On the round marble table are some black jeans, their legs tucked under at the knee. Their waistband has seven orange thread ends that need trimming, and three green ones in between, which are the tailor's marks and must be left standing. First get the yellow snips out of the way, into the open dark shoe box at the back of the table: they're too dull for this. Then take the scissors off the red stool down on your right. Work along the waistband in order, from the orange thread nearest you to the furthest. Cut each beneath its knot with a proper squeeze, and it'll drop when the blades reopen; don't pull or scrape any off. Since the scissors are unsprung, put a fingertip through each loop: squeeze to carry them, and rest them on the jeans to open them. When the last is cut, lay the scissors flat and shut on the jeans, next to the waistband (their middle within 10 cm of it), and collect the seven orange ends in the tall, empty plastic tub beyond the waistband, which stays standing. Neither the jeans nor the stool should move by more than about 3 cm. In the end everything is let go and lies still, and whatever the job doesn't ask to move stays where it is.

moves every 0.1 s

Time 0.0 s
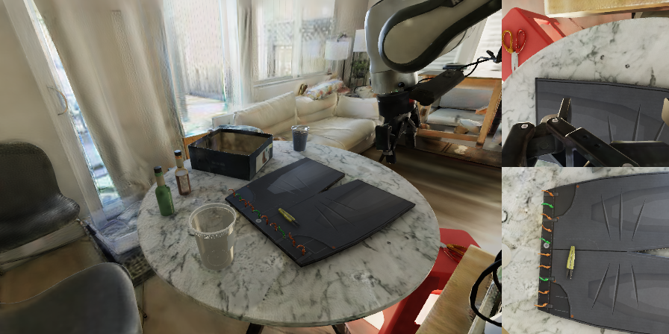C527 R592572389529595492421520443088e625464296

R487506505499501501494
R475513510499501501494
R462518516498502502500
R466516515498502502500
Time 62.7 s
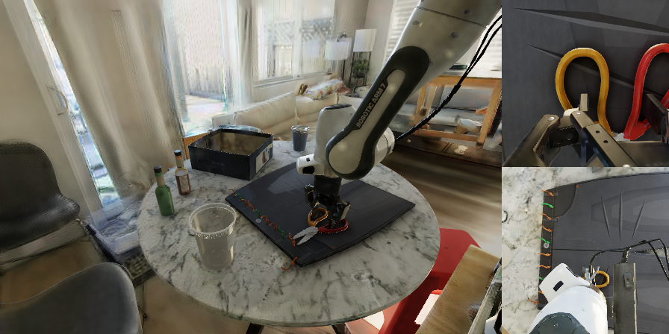C527 R549628396500600499561499421058e598474343

hold
R498499497
R495499496
R493499494
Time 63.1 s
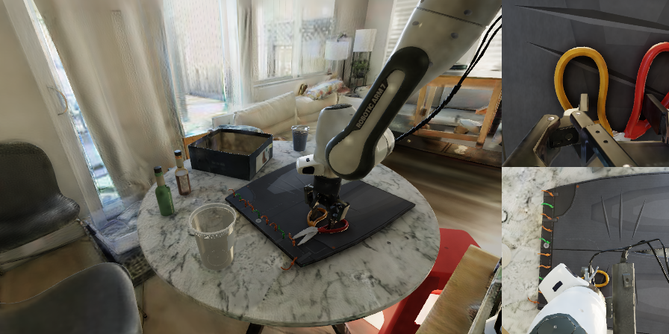C527 R548628396500600499561500421058e598474343

R494499494
R496499496
R498499497
R499499498
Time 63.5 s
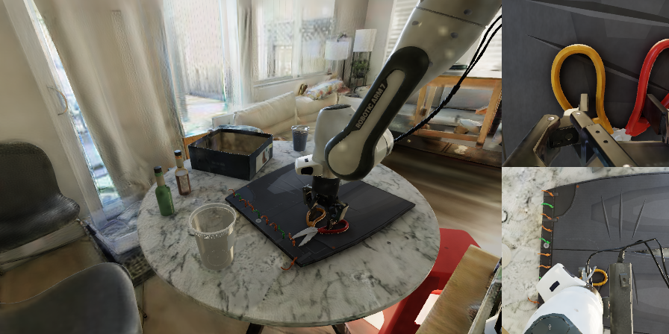C527 R547628395500600499561500421058e598474343

R499499498
R499499498
R499499498
R499499498
hold
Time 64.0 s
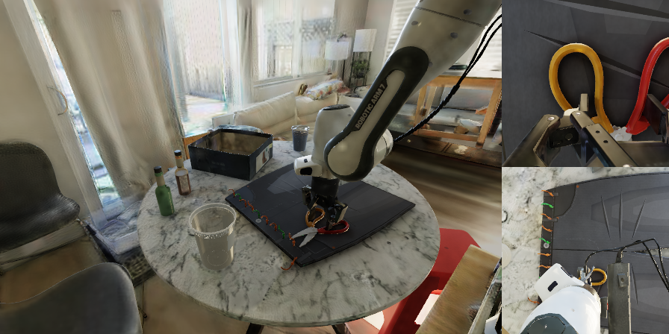C527 R547628395500600499561500421058e598474342

hold
R502499501
R503499501
R502499501
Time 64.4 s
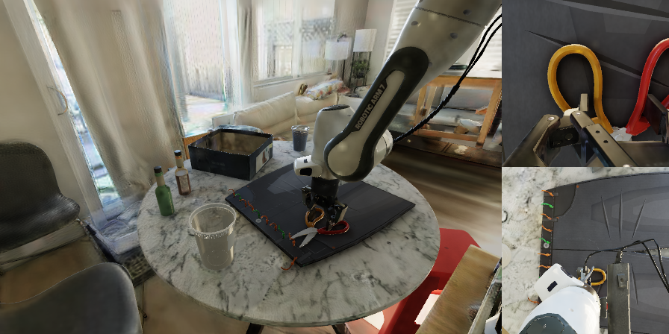C527 R547628395500600499561499421058e597474342

R501499501
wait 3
R495499496
R491500492
R489500489
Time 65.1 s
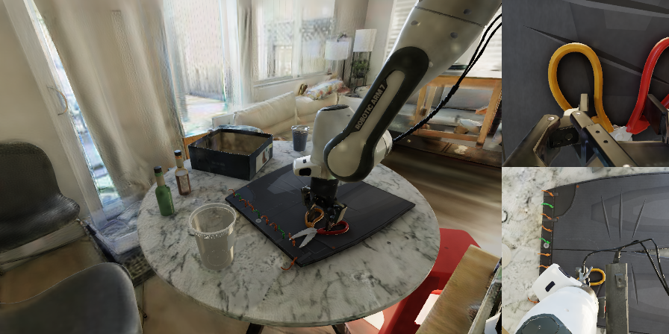C527 R546628394500600500561500421058e597474342

R490501489
R491501490
R492501491
R493500492
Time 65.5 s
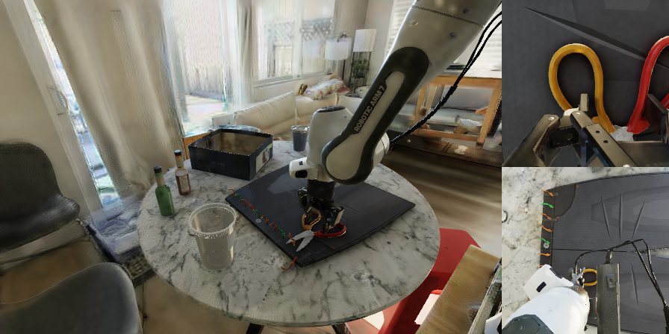C527 R543628391500600500561500421058e596474341

R493500491
R493500492
R496500494
R498500496
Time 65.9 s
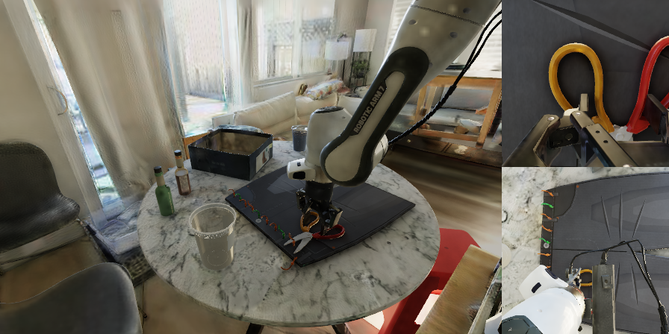C527 R542628390500600500561500421058e595474341

R499500498
R499500498
R499500498
R499500498
R499500498500501500460
R499500498500501500460
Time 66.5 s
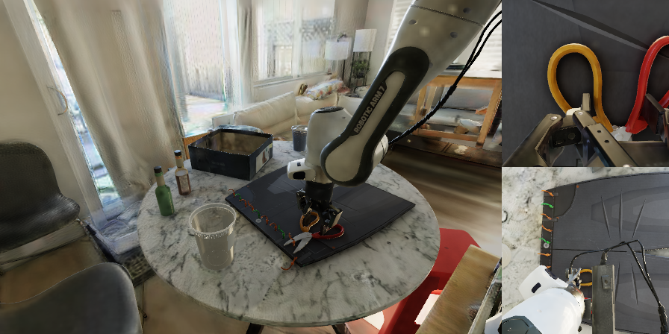C527 R542628390500600500561500421050e595474341

R499500498500500500460
R499500499500500500460
R499500500500500500463
R499500500500500500463
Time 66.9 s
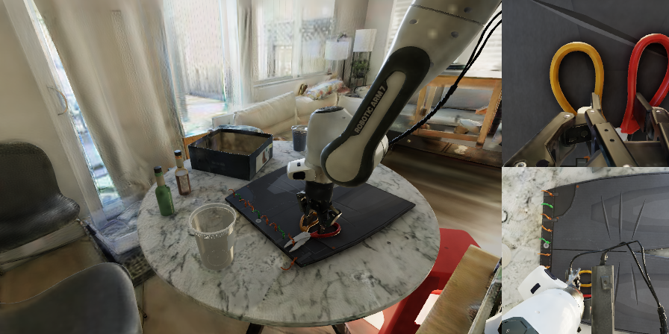C527 R542628389500600500561500421037e595473340

R499500500500500500463
hold
hold
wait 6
R500500500500500500517
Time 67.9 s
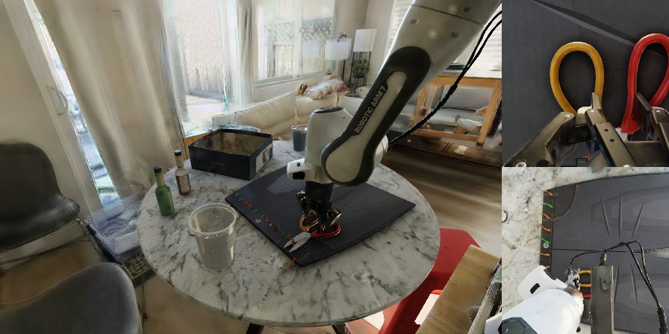C527 R541628389500600500561500421037e595473340

R500500500500500500517
R500500500500500500517
R501500501500500500510
R502500502
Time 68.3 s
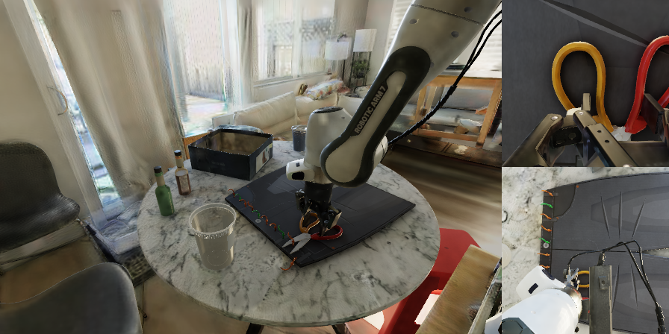C527 R541628389500600500561500421054e595473340

R503500502
R502500502
R502500502
hold
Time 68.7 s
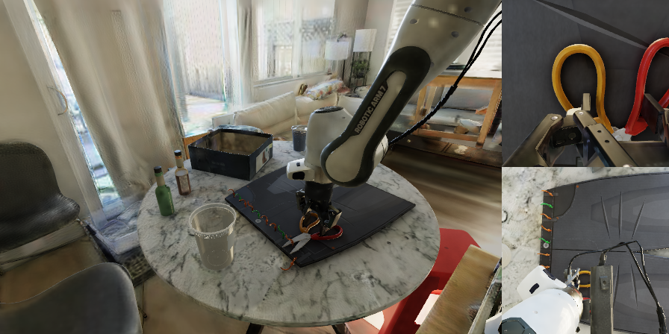C527 R541628389500600500561500420054e595473340

hold
hold
hold
R511501507
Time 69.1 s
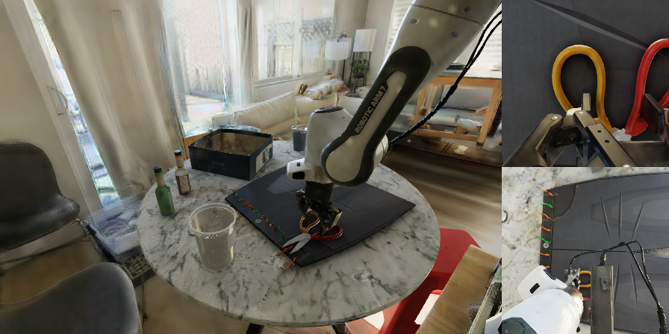C527 R541628389500600500560500420054e596473341

R522502513
R531503520
R534503522
R530502521
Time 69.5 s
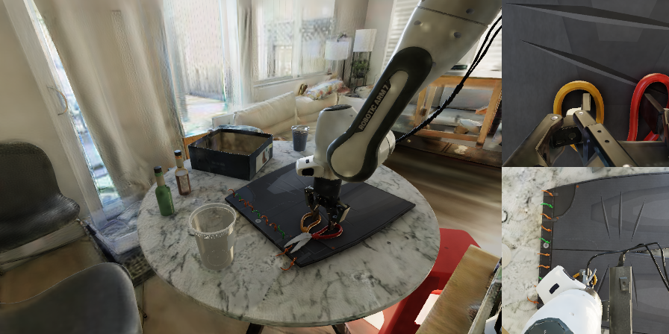C527 R550628395501600500560499420054e598473342

R524502517500498501510
R518501513500498501510
R514501509500499501508
R509501506
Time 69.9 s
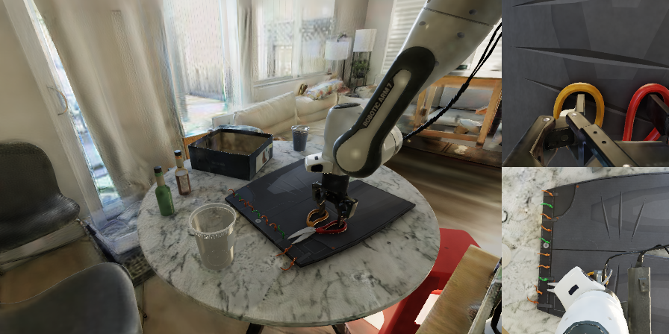C527 R556628400501600500560499420064e600473343

R507501505
R506501505
R507501505
R507501506
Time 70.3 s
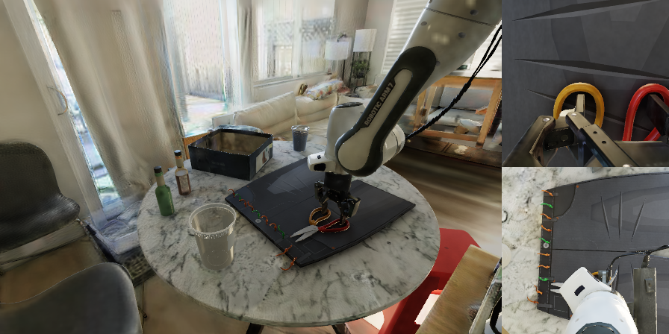C527 R558628401501600500560499420064e601473344

R505499504
R502497503
R500497501
R499497501
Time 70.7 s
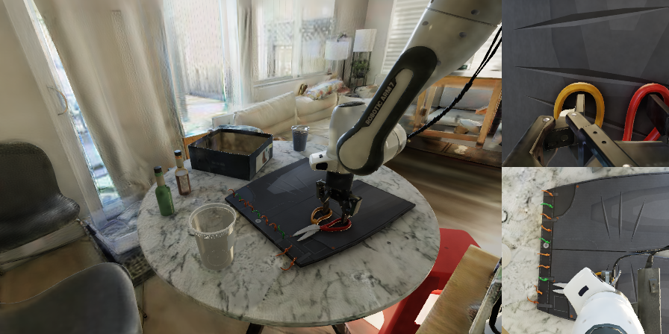C527 R560628402501600500560499420064e602473344

R499498500500499501460
R499498500500499501460
R499499500499499501460
R499499500499499501460
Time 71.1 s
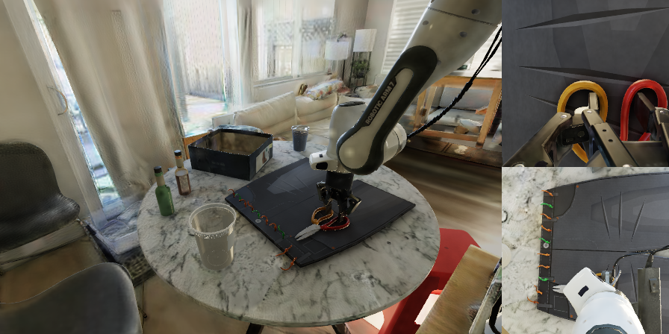C527 R560628402501600500560500420037e602473344

R499499499499499501460
R499499499500500500468
R499499499500500500474
R499499499500500500474
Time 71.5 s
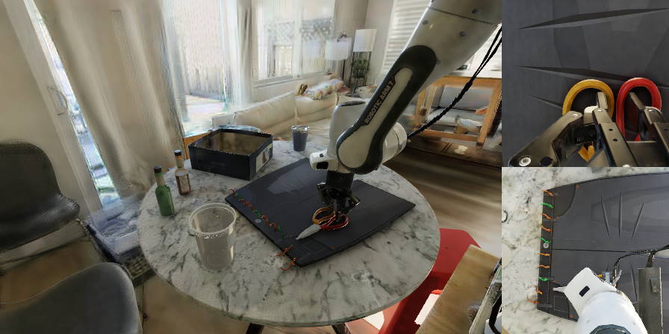C527 R559627402500600500561500421026e602473343

R499499499500500500474
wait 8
R500499499
R500497499
R491497511
R481498522
R476499529
R469503536
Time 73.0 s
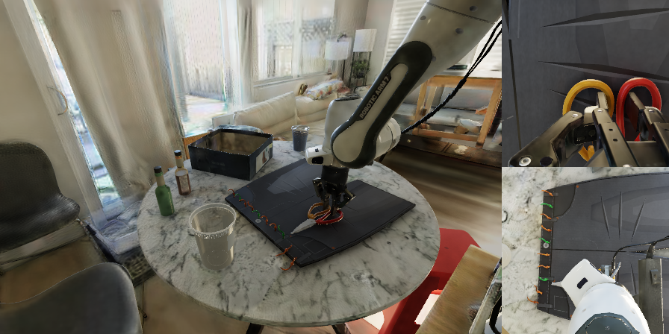C527 R556625407500600501561501421026e601474344

R466508539
R467511537
R474515526
R482517515
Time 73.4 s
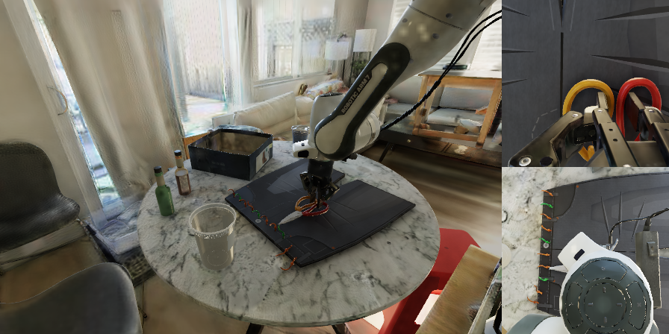C527 R547624415499600501562501422026e599477349

R490515508
R495512506
R498509506499501498514
R499508506500501498510
